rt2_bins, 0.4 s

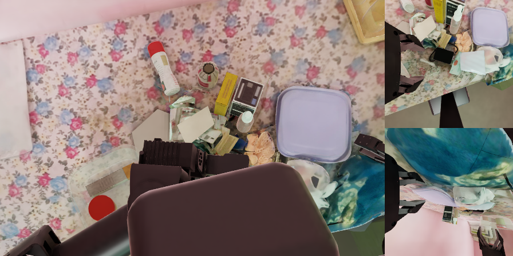R 239 -401 53, 66 55 -52, 31 43 85, 40. L 242 -7 97, -6 -17 -98, -95 31 0, 67. Camera 99 26 1088, 24 -5 -97, -21 -98 0

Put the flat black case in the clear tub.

0 128 128 128 128 128 128 161 133 77 117 131 130 82 92
